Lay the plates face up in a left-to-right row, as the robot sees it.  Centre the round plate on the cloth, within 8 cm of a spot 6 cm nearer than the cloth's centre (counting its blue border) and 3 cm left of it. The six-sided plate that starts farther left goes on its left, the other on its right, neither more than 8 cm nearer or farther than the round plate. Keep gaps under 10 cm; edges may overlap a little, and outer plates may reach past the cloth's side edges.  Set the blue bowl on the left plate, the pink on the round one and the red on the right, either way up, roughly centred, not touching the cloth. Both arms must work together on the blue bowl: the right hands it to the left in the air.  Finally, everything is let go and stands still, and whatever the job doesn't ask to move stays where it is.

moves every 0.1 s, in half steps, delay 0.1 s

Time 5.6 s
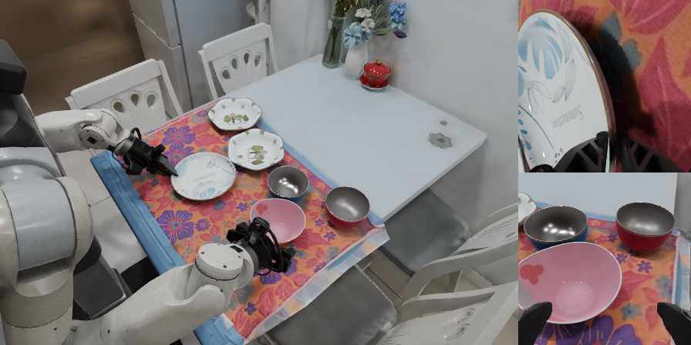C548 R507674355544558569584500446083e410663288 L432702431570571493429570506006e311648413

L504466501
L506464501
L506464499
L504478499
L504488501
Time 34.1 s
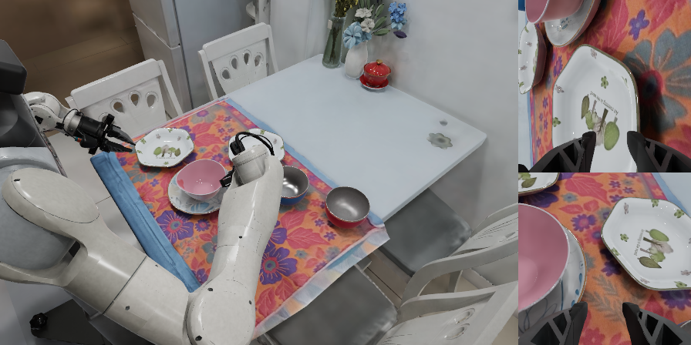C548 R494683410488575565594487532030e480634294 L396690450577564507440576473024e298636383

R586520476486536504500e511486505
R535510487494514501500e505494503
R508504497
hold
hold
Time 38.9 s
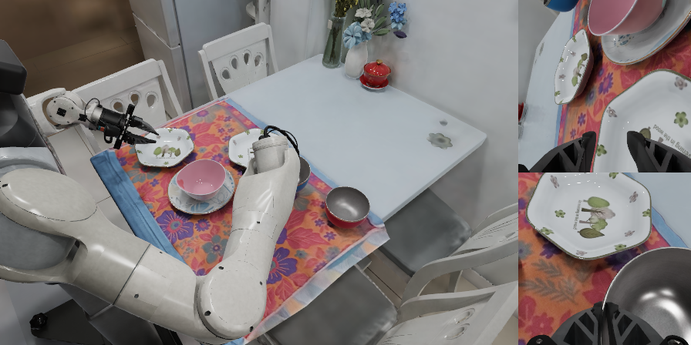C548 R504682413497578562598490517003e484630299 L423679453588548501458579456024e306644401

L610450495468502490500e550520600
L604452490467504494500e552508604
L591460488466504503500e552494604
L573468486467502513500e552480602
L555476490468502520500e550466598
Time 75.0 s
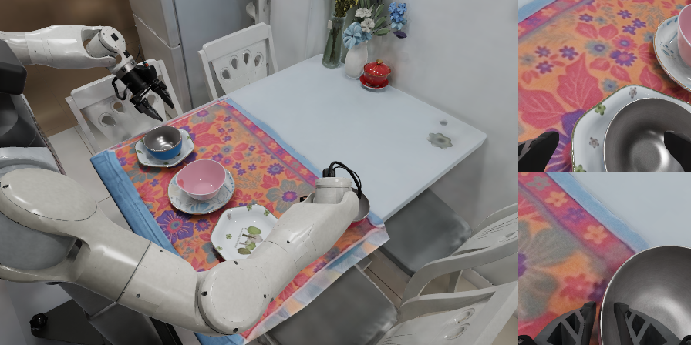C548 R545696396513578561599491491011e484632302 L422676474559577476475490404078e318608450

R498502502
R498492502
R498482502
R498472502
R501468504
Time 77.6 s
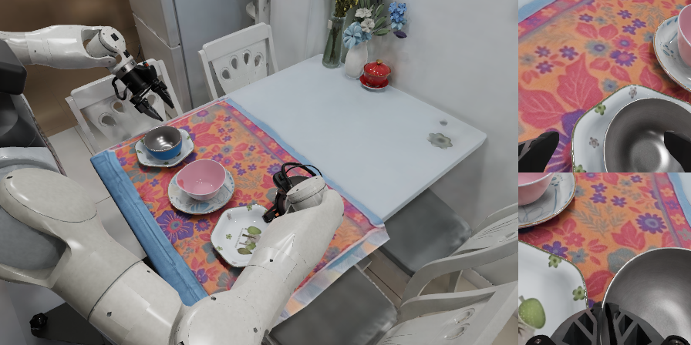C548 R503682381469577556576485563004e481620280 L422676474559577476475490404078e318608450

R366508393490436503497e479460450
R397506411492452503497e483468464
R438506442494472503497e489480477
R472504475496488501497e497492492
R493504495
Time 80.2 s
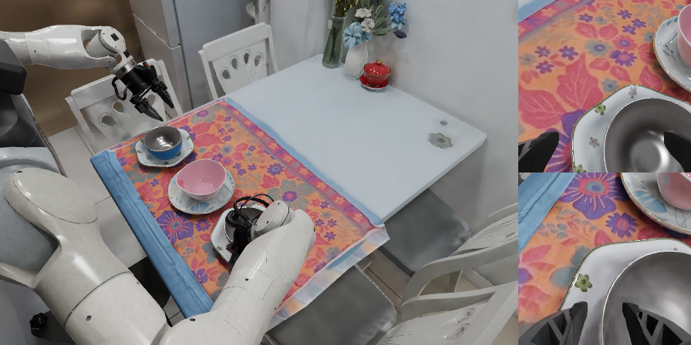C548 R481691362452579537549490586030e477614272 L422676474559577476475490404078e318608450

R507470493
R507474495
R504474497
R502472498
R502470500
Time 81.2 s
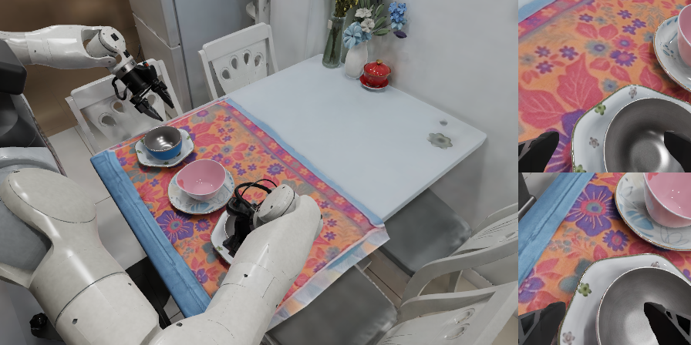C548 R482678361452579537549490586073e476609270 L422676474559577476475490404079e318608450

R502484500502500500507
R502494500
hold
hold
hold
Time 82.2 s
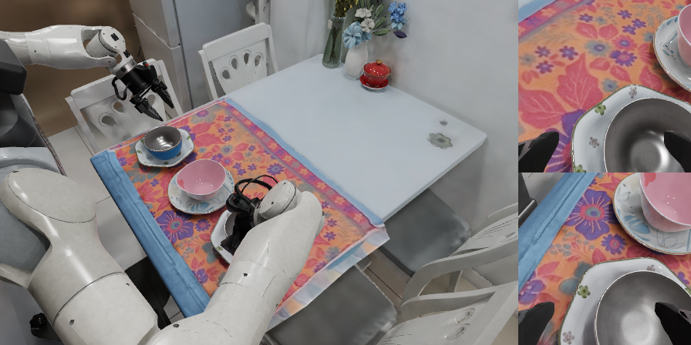C548 R483676361452579537549489586080e476608269 L422676474559577476475490404079e318608450

hold
hold
hold
hold
hold
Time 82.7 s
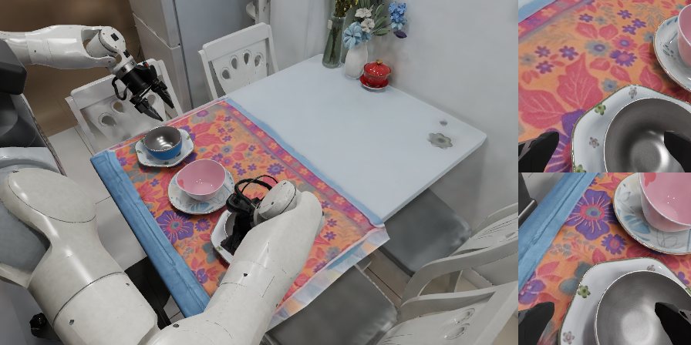C548 R483676361452579537549489586080e476608269 L422676474559577476475490404079e318608450

done
